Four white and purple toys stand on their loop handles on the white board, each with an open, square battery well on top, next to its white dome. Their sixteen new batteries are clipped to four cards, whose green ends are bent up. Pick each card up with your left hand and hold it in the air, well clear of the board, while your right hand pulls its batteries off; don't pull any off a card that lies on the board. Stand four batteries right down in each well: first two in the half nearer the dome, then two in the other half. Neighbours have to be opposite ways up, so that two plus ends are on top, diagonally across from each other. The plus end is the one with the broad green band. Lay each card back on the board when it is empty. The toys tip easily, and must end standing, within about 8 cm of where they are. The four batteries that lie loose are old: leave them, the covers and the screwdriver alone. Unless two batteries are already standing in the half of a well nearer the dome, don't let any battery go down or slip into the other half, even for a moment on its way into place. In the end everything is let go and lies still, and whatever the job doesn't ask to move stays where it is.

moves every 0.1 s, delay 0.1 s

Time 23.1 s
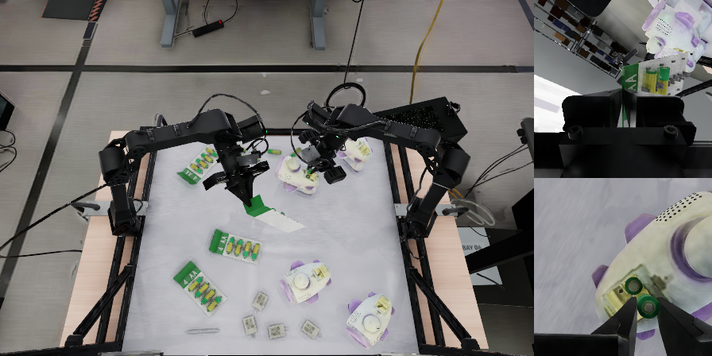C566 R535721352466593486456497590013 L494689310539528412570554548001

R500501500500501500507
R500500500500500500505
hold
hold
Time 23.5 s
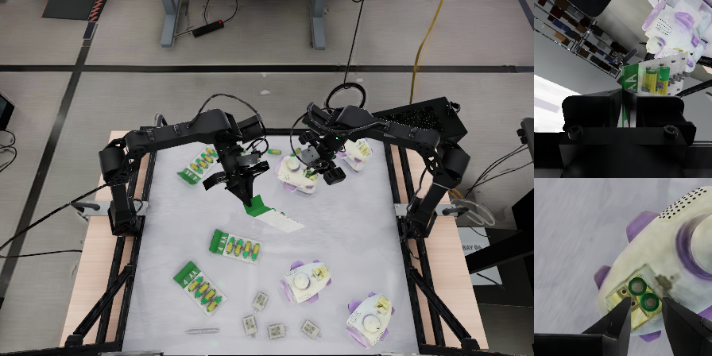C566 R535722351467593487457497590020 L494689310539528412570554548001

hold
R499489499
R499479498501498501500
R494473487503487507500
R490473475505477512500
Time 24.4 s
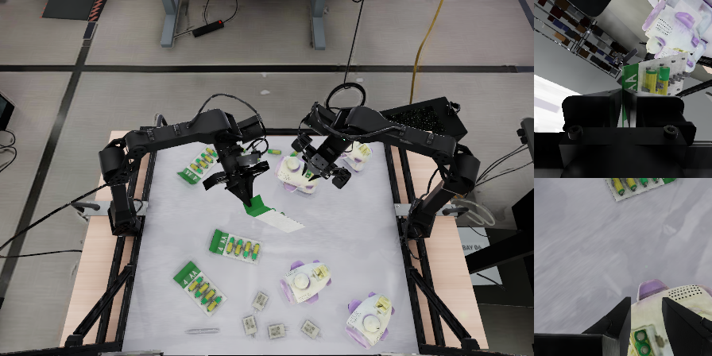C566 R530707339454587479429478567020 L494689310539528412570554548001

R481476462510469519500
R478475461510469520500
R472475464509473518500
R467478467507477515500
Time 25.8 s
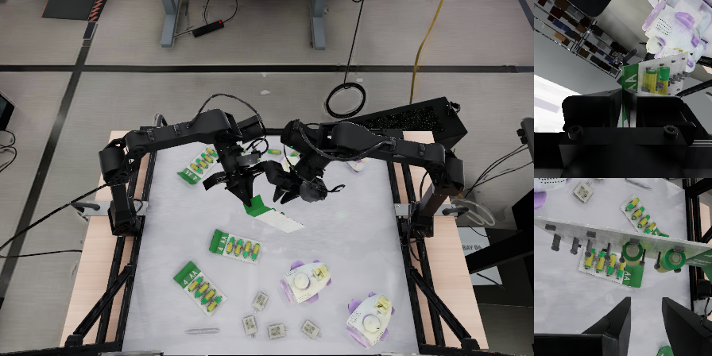C566 R509691314442571459422438505020 L494689310539528412570554548001

R491496487
R495497487
R497498489
R499499492
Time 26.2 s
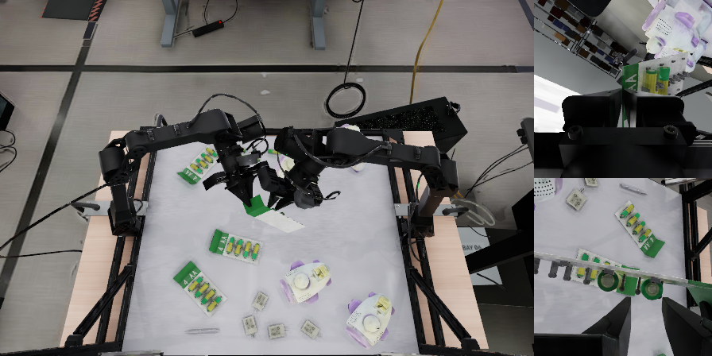C566 R506690309442571459421439505020 L494689310539528412570554548001

R499499493
R499499497501500500481
R500500499501500500481
R500500500500500500488
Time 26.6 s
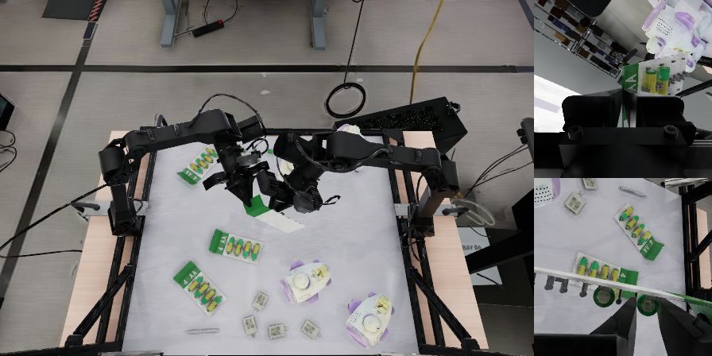C566 R506689307442571460421438504014 L494689310539528412570554548001

R500501500500500500488
R500500499500500500488
R500501502
R500501505
R503497513500501499490
R506494520499502498490
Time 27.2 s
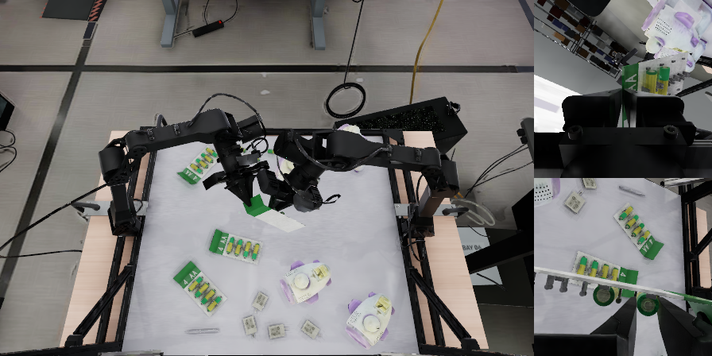C566 R506689308442571460421439505013 L494689310539528412569554548001

R515495533496512492490
R522496539492521486490
R527503541490528482490
R529509541490531481490
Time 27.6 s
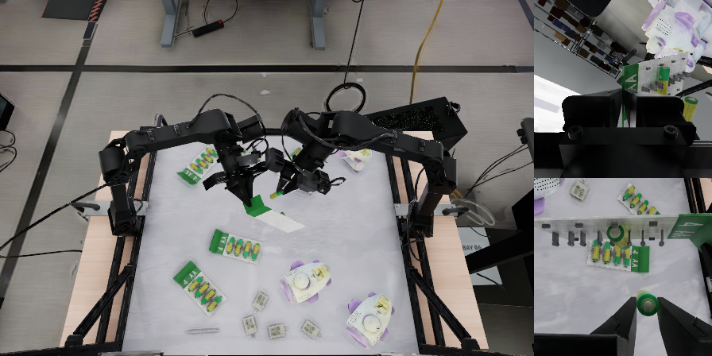C566 R512687321445576466417451525013 L494689310539528412570554548001

R530516538490532481490
R532519536490532481490
R534524533491532482490
R535528531491532483490
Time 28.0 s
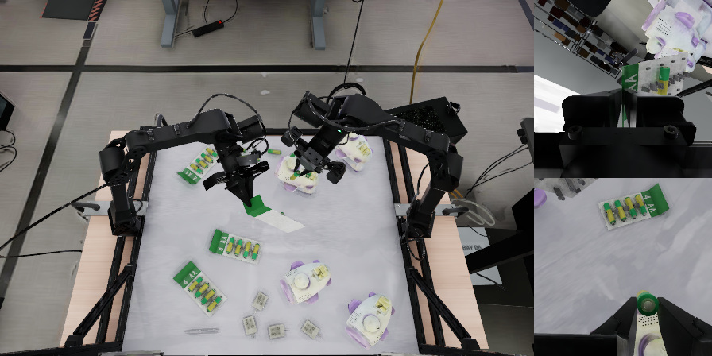C566 R524693337454586478428478566013 L494689310539528412570554548001

R531536523492528485490
R527541518494523488490
R517535509497514493490
R509526503499506497490
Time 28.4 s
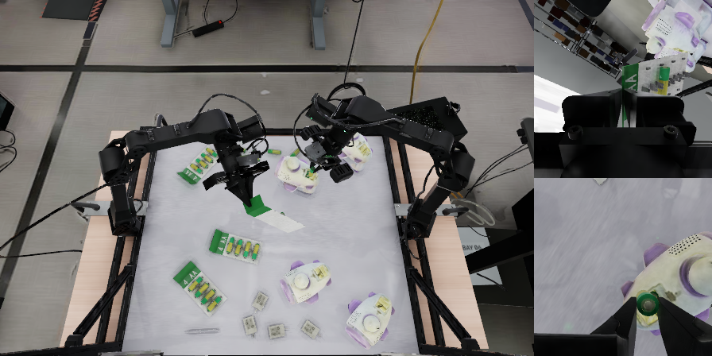C566 R535706345464592484452496587013 L494689310539528412570554548001

R503513500
R501504501
hold
hold
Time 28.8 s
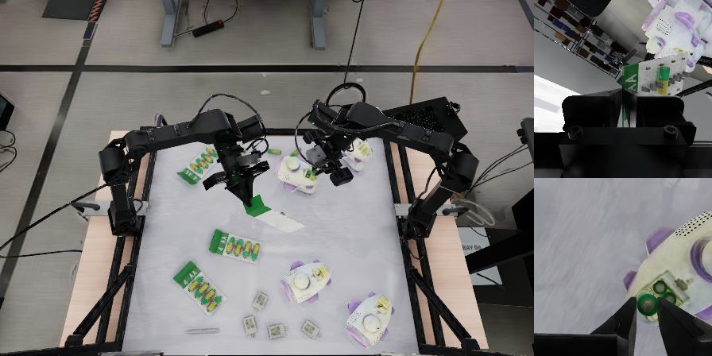C566 R537712346466593486456498590013 L494689310539528412570554548001

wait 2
R500502501
R499503502502500499490
R500503502
R500503501
R500503500
R500504500
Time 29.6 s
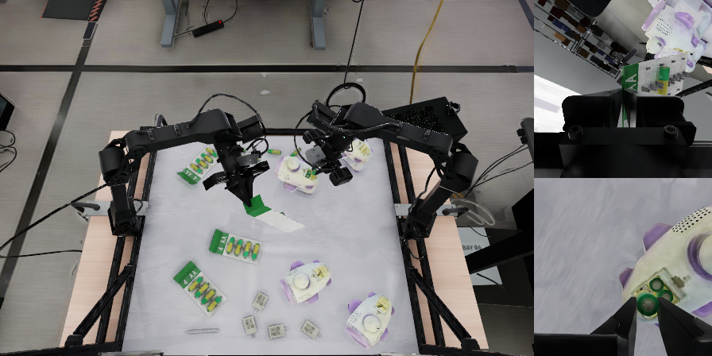C566 R537713347467593488456496590013 L494689310539528412570554548001

R499505500
R499505501
R499504501
R500505500
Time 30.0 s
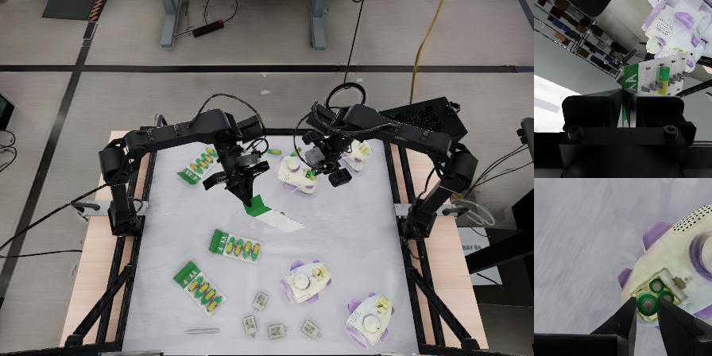C566 R537715347467593488456496590013 L494689310539528412570554548001

R500505499
R500505500
R500502500
hold
